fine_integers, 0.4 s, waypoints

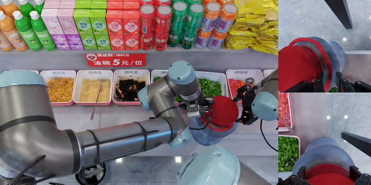R 352 -440 258, 1 17 -98, -100 5 0, 88. L 357 -288 266, -2 -40 -92, 4 91 -40, 27. Camera 0 -36 1117, 46 0 -89, -1 -100 0
35209,-43961,25824,-20794,21790,1830,8760,35722,-28755,26640,-710,-30656,6423,2676

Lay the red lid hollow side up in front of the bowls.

35884,-43874,25832,-22074,20499,2005,8760,34680,-28773,26946,1193,-30836,6527,2709
